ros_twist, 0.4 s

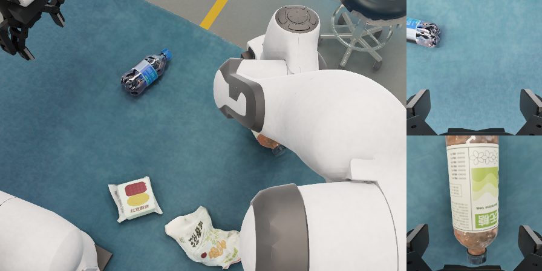R 486 -7 111, -2 -1 -100, 79 -62 -1, 85. L 338 433 289, -1 -13 -99, -100 9 0, 85. Camera 30 -77 1008, 35 18 -92, 46 -89 0

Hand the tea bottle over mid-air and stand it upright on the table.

right_twist: {linear: {x: 0.022, y: 0.025, z: 0.000}, angular: {x: 0.01, y: -0.02, z: 0.07}}
right_gripper: {position: 0.085}
left_twist: {linear: {x: 0.000, y: 0.000, z: 0.000}, angular: {x: 0.00, y: 0.00, z: 0.00}}
left_gripper: {position: 0.085}
